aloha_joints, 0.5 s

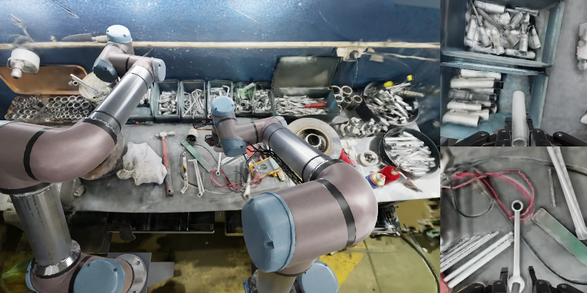R joints 105 -69 108 -128 -90 22, 501 -33 68, 0 0 -100, 11 99 0, 26. L joints 81 -54 71 -103 -82 -109, 726 366 149, -3 16 -99, -98 -18 0, 19. Camera 52 -14 973, 45 -2 -89, 0 -100 2
[1.408, -0.951, 1.238, -1.801, -1.434, -1.908, 0.22, 1.838, -1.207, 1.881, -2.237, -1.565, 0.389, 0.30]

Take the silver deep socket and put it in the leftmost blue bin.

[1.402, -0.898, 1.342, -1.957, -1.425, -1.907, 0.00, 1.837, -1.117, 1.917, -2.364, -1.565, 0.388, 0.30]
